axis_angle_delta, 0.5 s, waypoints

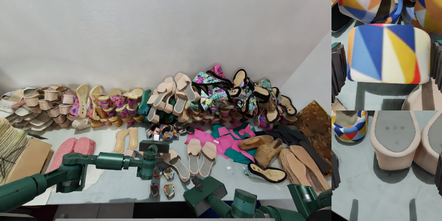R 216 -122 101, 54 31 -79, 49 -87 -1, 70. L 445 50 68, 59 -5 -80, -8 -100 0, 60. Base. Camera 60 -1 836, 64 0 -77, 0 -100 0

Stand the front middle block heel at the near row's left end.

right rotation: -0.45 0.75 -0.48 0.1; gripper: 7.0
left position: -5.1 -1.0 8.9; rotation: -0.67 0.73 0.15 33.3; gripper: 5.4
base: 0.0 0.0 0.0
